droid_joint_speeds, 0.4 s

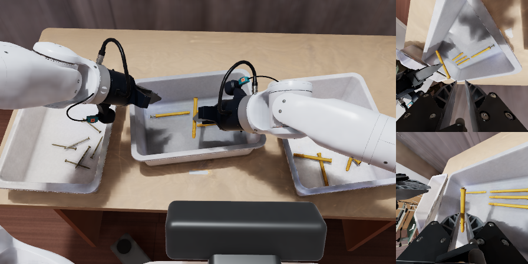R joints -26 -46 3 -100 123 22 -20, 450 38 126, 33 68 -65, 31 -73 -60, 7. L joints -38 -52 75 -99 57 -2 25, 480 130 179, 34 -63 -70, 64 70 -32, 15. Camera -10 32 835, 51 1 -86, 1 -100 0

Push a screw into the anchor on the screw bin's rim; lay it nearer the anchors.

[0.02, -0.28, 0.15, 0.29, 1.18, -0.28, -1.02, 1.00, -0.07, -0.21, 0.33, 0.28, 1.23, 0.40, 0.21, 0.80]
